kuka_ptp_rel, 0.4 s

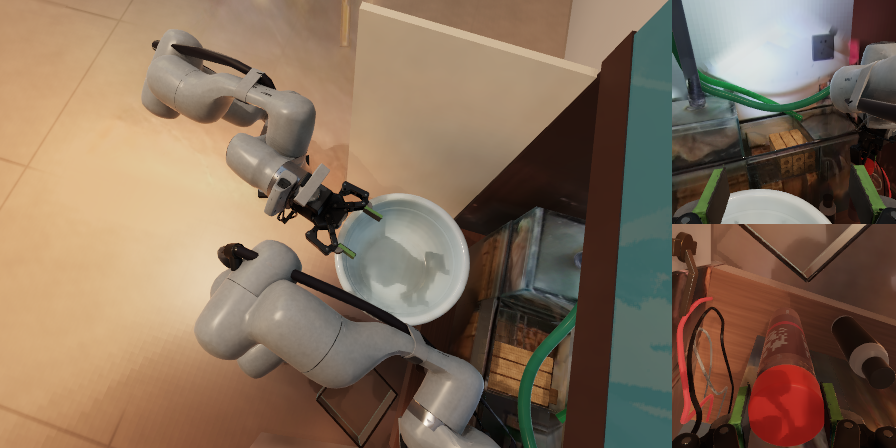R joints -54 -24 20 -135 9 113 142, 371 -531 333, 1 -1 -100, 0 100 -1, 53. L joints -20 -63 -34 -153 31 183 -59, 211 -132 631, 79 -61 -3, -61 -79 -2, 88. Camera 137 -314 1310, 1 30 -95, 100 -5 0

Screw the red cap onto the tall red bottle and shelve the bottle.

R: PTP_REL {A1 -0.40, A2 3.10, A3 1.18, A4 1.75, A5 -2.10, A6 -0.89, A7 1.77}
R: GRIP(14.0)
L: PTP_REL {A1 0.00, A2 0.00, A3 -0.01, A4 0.00, A5 0.00, A6 -0.08, A7 -0.12}
L: GRIP(87.4)
